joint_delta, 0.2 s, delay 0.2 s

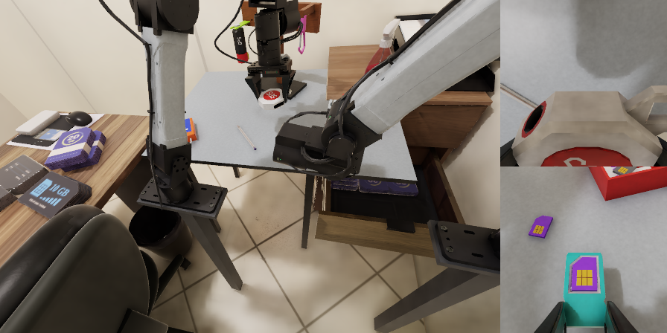R joints 83 106 52 -31 53 85, 172 -28 50, 80 -5 -60, -7 -100 -2, 27. L joints -25 114 94 -78 7 -21, 301 148 105, -19 -5 -98, -5 -100 6, 72. Camera -241 4 438, 62 29 -73, 28 -95 -14

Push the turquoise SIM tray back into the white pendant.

R473363405758481128493 L500500500500500500459
